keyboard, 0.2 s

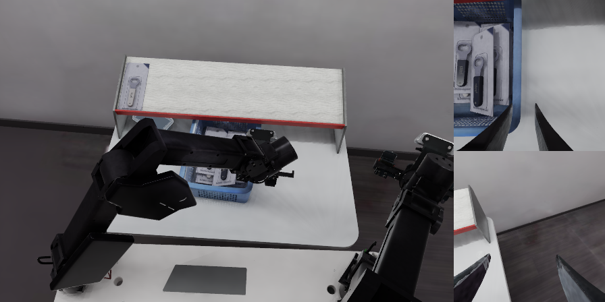R 431 738 452, 39 52 76, 89 1 -46, 88. L 84 849 497, 10 88 47, 99 -2 -17, 29. Camera 943, 1 83 55, 100 -1 0

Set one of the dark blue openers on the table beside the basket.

L> a36 f5 w7 k2 q1 l8 z7
